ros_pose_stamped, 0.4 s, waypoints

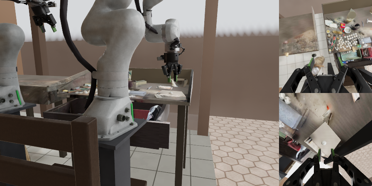R 552 -388 102, 1 -3 -100, 78 -63 3, 41. L 348 359 396, 49 2 -87, 0 -100 -2, 88. Camera -576 -656 261, 90 39 -21, 40 -92 0
right_pose: {position: {x: 0.5517, y: -0.3876, z: 0.1016}, orientation: {x: 0.903, y: 0.430, z: -0.002, w: 0.018}}
right_gripper: {position: 0.0411}
left_pose: {position: {x: 0.3483, y: 0.3590, z: 0.3959}, orientation: {x: -0.967, y: 0.002, z: -0.253, w: 0.012}}
left_gripper: {position: 0.0876}

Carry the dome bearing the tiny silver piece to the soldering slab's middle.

right_pose: {position: {x: 0.5449, y: -0.3818, z: 0.1108}, orientation: {x: 0.901, y: 0.433, z: -0.003, w: 0.000}}
right_gripper: {position: 0.0416}
